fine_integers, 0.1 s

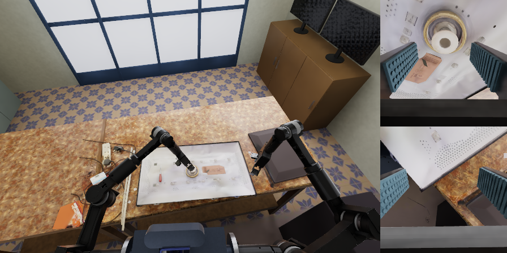R 429 -400 220, 5 7 -100, 87 -50 1, 79. L 506 -33 128, 10 -27 -96, 81 57 -8, 64. Camera -41 -50 1195, 63 0 -78, -3 -100 -2
42917,-39954,22040,-26854,-15556,-1270,7857,50576,-3306,12828,13246,25928,-2956,6384

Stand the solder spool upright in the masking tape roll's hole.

42912,-39945,22028,-26843,-15568,-1269,8000,50285,-2100,16975,13229,25901,-2955,6574
